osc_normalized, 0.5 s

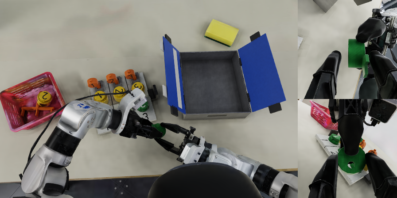R 250 14 80, 46 89 6, 74 -42 52, 36. L 258 32 85, -9 -84 -54, -68 -35 65, 33. Camera 76 54 682, 41 -2 -91, -4 -100 0

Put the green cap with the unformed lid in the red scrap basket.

[-0.003, 0.001, -0.004, -0.003, 0.005, 0.003, 1.00, 0.004, 0.008, 0.001, -0.007, 0.000, 0.011, 1.00]
